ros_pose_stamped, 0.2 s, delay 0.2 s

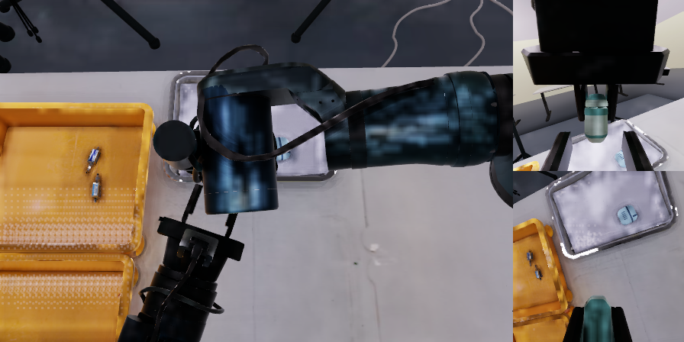R 387 31 270, 32 9 -94, -30 -93 -19, 22. L 342 49 251, 93 -33 17, -30 -93 -19, 47. Camera 131 -6 860, 39 -1 -92, -1 -100 0
right_pose: {position: {x: 0.3873, y: 0.0311, z: 0.2699}, orientation: {x: -0.972, y: 0.168, z: -0.150, w: 0.073}}
right_gripper: {position: 0.0217}
left_pose: {position: {x: 0.3425, y: 0.0487, z: 0.2510}, orientation: {x: 0.620, y: -0.172, z: 0.764, w: 0.057}}
left_gripper: {position: 0.0469}

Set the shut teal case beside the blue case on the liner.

right_pose: {position: {x: 0.3882, y: 0.0297, z: 0.2734}, orientation: {x: -0.972, y: 0.169, z: -0.150, w: 0.072}}
right_gripper: {position: 0.0000}
left_pose: {position: {x: 0.3385, y: 0.0503, z: 0.2494}, orientation: {x: 0.620, y: -0.173, z: 0.763, w: 0.057}}
left_gripper: {position: 0.0482}
